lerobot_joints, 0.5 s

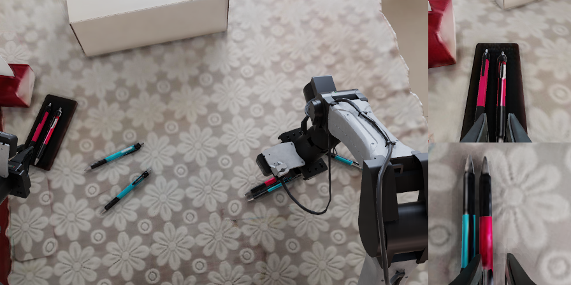R joints 0 119 76 -59 -27 -114, 324 -155 26, -17 46 -87, 94 35 0, 19. L joints 33 109 54 7 45 36, 424 362 78, 79 -33 -52, -38 -92 2, 17. Camera 99 18 951, 32 -4 -95, -14 -99 0
{"right_j1.pos": -0.3, "right_j2.pos": 118.6, "right_j3.pos": 76.3, "right_j4.pos": -59.2, "right_j5.pos": -27.4, "right_j6.pos": -113.7, "right_grip.pos": 20, "left_j1.pos": 32.6, "left_j2.pos": 108.6, "left_j3.pos": 54.4, "left_j4.pos": 7.1, "left_j5.pos": 44.9, "left_j6.pos": 36.3, "left_grip.pos": 17}

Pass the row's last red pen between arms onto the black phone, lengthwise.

{"right_j1.pos": -0.5, "right_j2.pos": 121.0, "right_j3.pos": 77.9, "right_j4.pos": -60.7, "right_j5.pos": -27.3, "right_j6.pos": -114.1, "right_grip.pos": 19, "left_j1.pos": 32.5, "left_j2.pos": 107.6, "left_j3.pos": 54.8, "left_j4.pos": 7.0, "left_j5.pos": 46.7, "left_j6.pos": 36.4, "left_grip.pos": 17}
